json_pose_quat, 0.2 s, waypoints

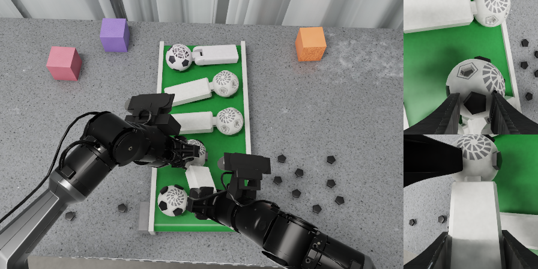R 199 3 161, 45 51 -73, 12 -85 -51, 44. L 279 53 163, 27 -44 -85, -17 -90 41, 30. Camera -1 0 850, 42 2 -91, 3 -100 -1
{"right": {"position": [0.199, 0.003, 0.161], "rotation": [0.273, -0.931, 0.006, -0.242], "gripper": 0.044}, "left": {"position": [0.279, 0.053, 0.163], "rotation": [0.223, 0.961, -0.052, 0.153], "gripper": 0.030}}

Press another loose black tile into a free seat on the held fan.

{"right": {"rotation": [0.278, -0.929, 0.003, -0.243], "gripper": 0.000}, "left": {"position": [0.277, 0.058, 0.171], "rotation": [0.226, 0.960, -0.053, 0.159], "gripper": 0.028}}
